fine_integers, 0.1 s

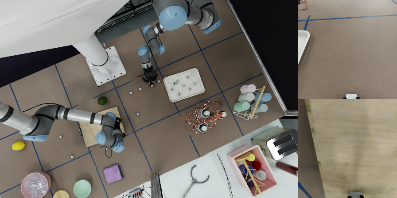R 417 -114 39, -71 1 -70, -1 -100 0, 15. L 302 283 22, 70 -10 -71, -15 -99 0, 16. Camera 521 155 1396, -8 4 -100, 42 91 0
41688,-11369,3894,-28947,128,12078,1543,30155,28326,2191,28431,-2074,11763,1551

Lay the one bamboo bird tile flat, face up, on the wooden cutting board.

41672,-11439,3914,-28960,113,12090,330,30159,28315,2510,28429,-2067,11763,49
